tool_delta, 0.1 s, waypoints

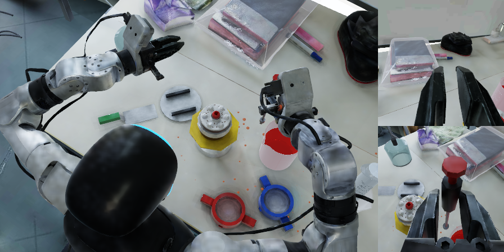R 163 643 400, -23 44 87, 97 -1 26, 17. L -25 643 518, 84 13 52, 53 -6 -85, 9. Camera 927, 0 89 45, 100 0 0

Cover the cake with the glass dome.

R478543482490502505483 L483452494516520501511
